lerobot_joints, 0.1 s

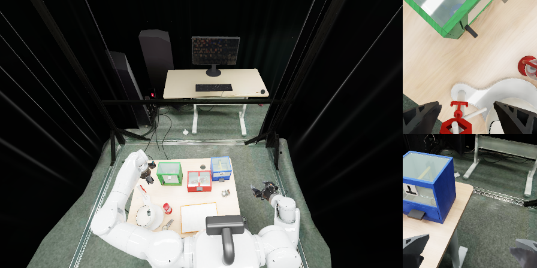R joints -117 -78 123 -135 -1 49 49, 361 -294 241, 78 24 -57, 30 -96 0, 79. L joints 17 -21 -16 -81 6 52 -89, 421 414 238, -2 -1 -100, -76 -65 2, 50. Camera -57 72 1274, 64 -1 -77, -3 -100 -1
{"right_j1.pos": -117.4, "right_j2.pos": -78.3, "right_j3.pos": 123.5, "right_j4.pos": -134.7, "right_j5.pos": -1.1, "right_j6.pos": 49.2, "right_j7.pos": 48.8, "right_grip.pos": 100, "left_j1.pos": 16.8, "left_j2.pos": -21.4, "left_j3.pos": -16.4, "left_j4.pos": -81.5, "left_j5.pos": 6.0, "left_j6.pos": 52.3, "left_j7.pos": -89.4, "left_grip.pos": 63}

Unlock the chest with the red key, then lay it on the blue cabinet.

{"right_j1.pos": -117.4, "right_j2.pos": -78.3, "right_j3.pos": 123.5, "right_j4.pos": -134.7, "right_j5.pos": -1.1, "right_j6.pos": 49.2, "right_j7.pos": 48.8, "right_grip.pos": 100, "left_j1.pos": 5.3, "left_j2.pos": -22.5, "left_j3.pos": -1.1, "left_j4.pos": -79.8, "left_j5.pos": 5.0, "left_j6.pos": 52.0, "left_j7.pos": -89.4, "left_grip.pos": 64}
